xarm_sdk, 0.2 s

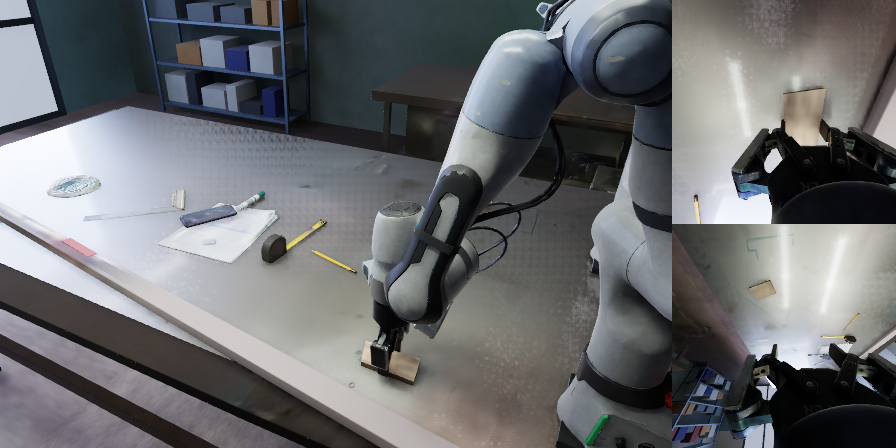R 353 -344 407, 47 1 -88, 1 100 2, 88. L 379 346 13, 0 0 -100, -4 100 0, 60. Camera 119 1011 728, 43 -75 -49, -87 -50 0
right.set_servo_cartesian([353.4, -344.2, 406.9, 178.9, 28.3, 178.7])
right.set_gripper_position(850)
left.set_servo_cartesian([379.1, 346.0, 13.1, 179.8, -0.1, -177.5])
left.set_gripper_position(579)

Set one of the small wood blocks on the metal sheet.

left.set_servo_cartesian([376.5, 346.5, 15.2, 179.8, -0.1, -177.5])
left.set_gripper_position(848)
